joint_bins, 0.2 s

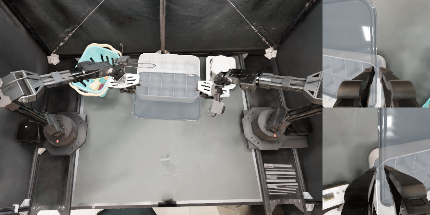R joints -28 -13 41 10 44 -119, 132 -169 117, 3 34 -94, 8 94 34, 20. L joints 33 -4 32 -15 48 -44, 161 140 117, -3 -34 -94, 8 94 -34, 17. Camera -271 22 1069, 35 -1 -94, -3 -100 0

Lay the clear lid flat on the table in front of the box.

149 122 133 118 126 155 39 112 118 139 134 124 109 12
